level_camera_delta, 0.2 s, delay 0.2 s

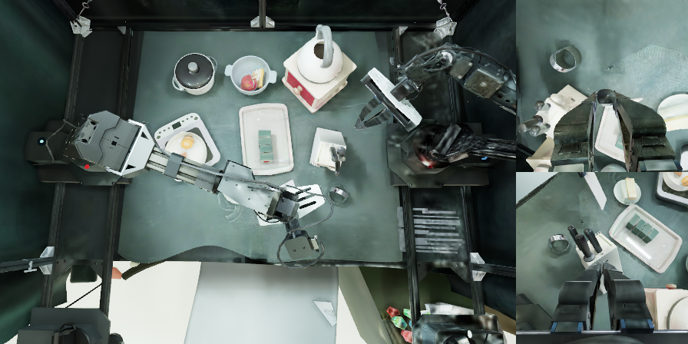R 230 713 243, -49 80 -33, -67 -11 74, 0. L 94 780 66, 35 94 3, -89 34 -31, 12. Camera 946, -1 98 18, 100 1 0

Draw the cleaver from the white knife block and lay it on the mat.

R500499500500500500500 L488561488503515525494
